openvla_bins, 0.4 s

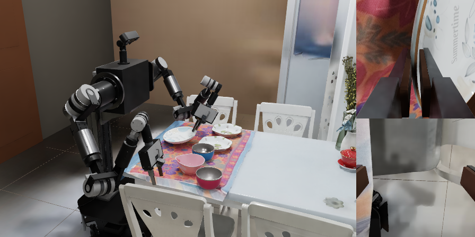R -94 271 1504, 21 94 28, -34 33 -88, 74. L 99 71 1994, -48 86 17, -83 -39 -39, 5. Camera 836, 0 -94 -34

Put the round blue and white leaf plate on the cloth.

128 128 128 128 128 128 255 128 145 135 128 129 128 0
